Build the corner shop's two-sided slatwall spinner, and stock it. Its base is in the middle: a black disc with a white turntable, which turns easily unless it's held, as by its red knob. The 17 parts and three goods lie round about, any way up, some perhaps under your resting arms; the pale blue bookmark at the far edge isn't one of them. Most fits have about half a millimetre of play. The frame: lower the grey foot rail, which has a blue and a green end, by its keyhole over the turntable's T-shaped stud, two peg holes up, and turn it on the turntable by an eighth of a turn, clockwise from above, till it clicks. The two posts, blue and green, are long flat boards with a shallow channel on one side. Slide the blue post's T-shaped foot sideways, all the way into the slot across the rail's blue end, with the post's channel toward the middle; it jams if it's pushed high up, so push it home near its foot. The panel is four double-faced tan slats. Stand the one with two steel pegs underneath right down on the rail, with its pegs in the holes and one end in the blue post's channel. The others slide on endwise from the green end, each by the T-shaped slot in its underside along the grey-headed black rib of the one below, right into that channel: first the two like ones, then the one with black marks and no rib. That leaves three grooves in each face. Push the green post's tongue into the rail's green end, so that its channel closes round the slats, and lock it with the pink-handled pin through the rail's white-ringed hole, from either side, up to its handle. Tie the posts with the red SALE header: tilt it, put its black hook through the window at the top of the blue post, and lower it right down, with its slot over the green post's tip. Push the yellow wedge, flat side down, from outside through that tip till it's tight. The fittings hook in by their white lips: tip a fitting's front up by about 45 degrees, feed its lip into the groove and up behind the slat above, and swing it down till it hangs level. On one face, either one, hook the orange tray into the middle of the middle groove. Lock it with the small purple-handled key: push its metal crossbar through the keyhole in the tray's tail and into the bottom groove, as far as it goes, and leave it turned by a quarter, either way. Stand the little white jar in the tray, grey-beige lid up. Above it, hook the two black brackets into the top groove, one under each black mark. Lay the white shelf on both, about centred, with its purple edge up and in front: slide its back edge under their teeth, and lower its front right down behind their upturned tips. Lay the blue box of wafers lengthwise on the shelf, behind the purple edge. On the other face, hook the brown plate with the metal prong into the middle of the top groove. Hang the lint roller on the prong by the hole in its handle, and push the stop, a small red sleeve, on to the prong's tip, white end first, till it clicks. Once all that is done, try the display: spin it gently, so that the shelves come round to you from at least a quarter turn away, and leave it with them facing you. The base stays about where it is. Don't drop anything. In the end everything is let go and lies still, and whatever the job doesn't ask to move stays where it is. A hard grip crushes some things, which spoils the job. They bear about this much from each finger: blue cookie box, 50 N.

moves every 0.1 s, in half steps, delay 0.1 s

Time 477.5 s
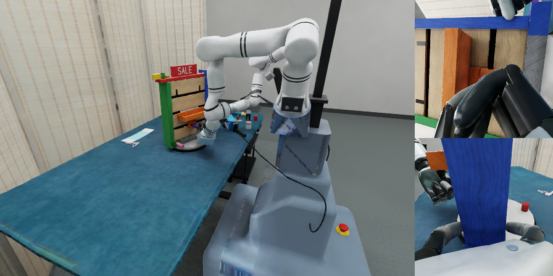C524 R492600531450525417415505553061e571524561 L486593497453475585488597522011e503503431

L491494507497498507493
L489494506504498500493
L489492506512498492493
L493496506506498496493
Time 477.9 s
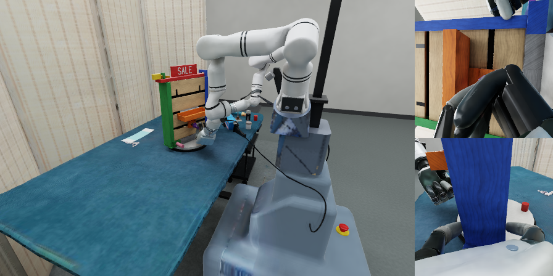C524 R492600531450525417415505553061e571524561 L486593497453475585487597522011e504502433

L496500505497498503493
L496500505
L494498504
L494498504
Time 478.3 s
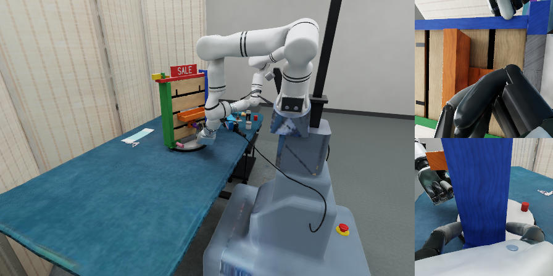C524 R492600532450525417415505553061e571524561 L486593497453475585487597522011e503502432

L495500502
L495500502
L494500504
L494500504
L495498502
L495498502
L494500504
L494500504
L495498502
L495498502
L497498503
L497498501
L500498500
L501498498
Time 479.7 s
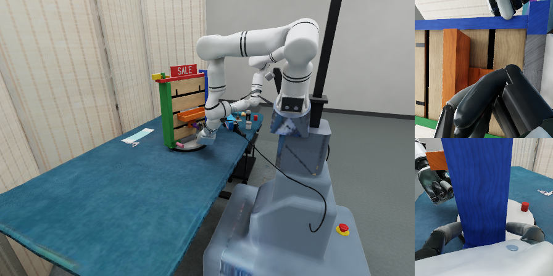C524 R492600531450525417415505553061e571524561 L486593497453475585487597521011e503502433

L501496498499500497493
L500492500
L500494500
hold
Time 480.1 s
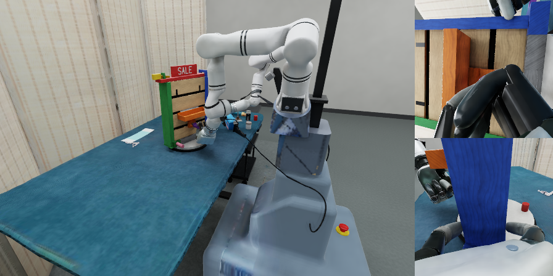C524 R492600531450525417415505553061e571524561 L486593497453476585488597520011e503501432

hold
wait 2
L499498502497500497493
L499498502495500496493
L499498502493500495493
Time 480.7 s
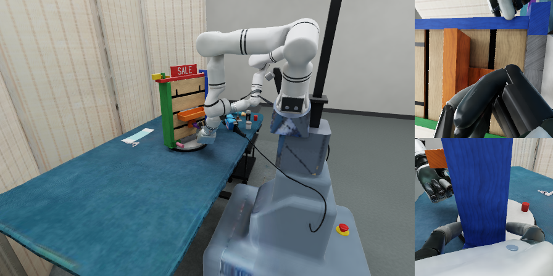C524 R492600531450525417415505553061e571524561 L486593497453478585489598519011e503499433

L500498500494500493493
L500498500493500495493
L500500500493500495493
L500500500495500496493
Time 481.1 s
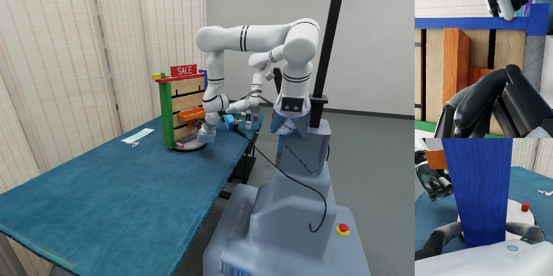C524 R492600531450525417415505553061e571524561 L486592497452483586493599516011e503496433

hold
hold
hold
hold
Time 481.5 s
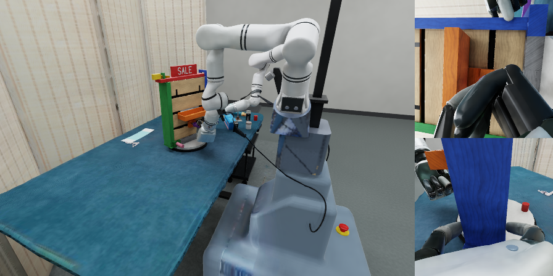C524 R492600531450525417415505553061e571524561 L486592497452484586494599514011e503495433

hold
hold
L498502499502500501493
L497500501
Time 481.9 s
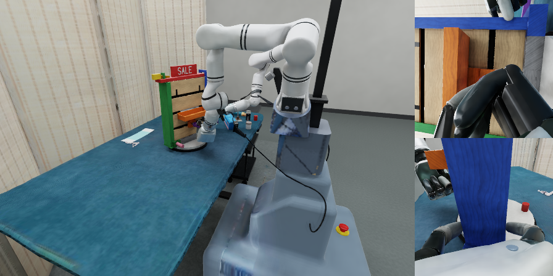C524 R492600531450525417415505553061e571524561 L486592497452485586494599514011e504495433

L497500503503500503493
L493500506
L494500504
L497498503
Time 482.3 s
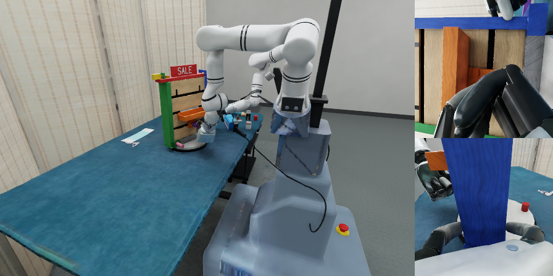C524 R492600531450525417415505553061e571524561 L486592497452483586493599515011e503496433

hold
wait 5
L497498503
L495500507504500502493
L492500508
